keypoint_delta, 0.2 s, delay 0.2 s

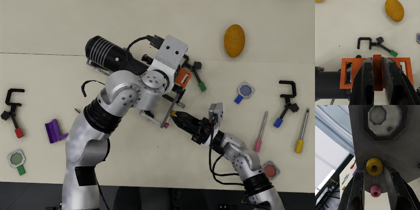R 52 736 157, -86 -1 51, 35 70 62, 20. L 38 611 252, 34 71 61, 86 2 -51, 10. Camera 840, 0 97 25, 100 0 0

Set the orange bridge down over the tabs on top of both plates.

R499500501508515513494488489 L500500500492499505509500495
